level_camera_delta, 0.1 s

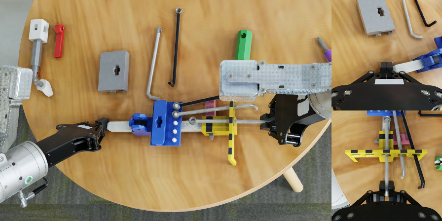R -53 689 198, -58 81 5, 7 -1 100, 4. L -322 700 220, 42 73 54, 90 -28 -33, 0. Camera 715, -28 91 31, 96 29 0

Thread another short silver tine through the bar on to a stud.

R491501501500500502496 L500500500
